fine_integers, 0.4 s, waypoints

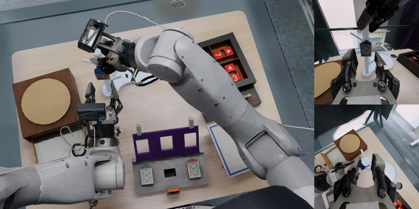R 553 109 242, 44 69 -57, 85 -53 1, 29. L 503 111 176, 97 -15 17, -15 -99 0, 49. Camera 128 39 1029, 32 -7 -95, -21 -98 0
55344,10859,24161,-21433,-11928,-11192,2860,50253,11134,17554,19490,-1487,23085,4892

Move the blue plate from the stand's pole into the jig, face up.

55283,10878,24108,-21452,-11881,-11173,0,50752,11158,17593,19499,-1479,23107,4868
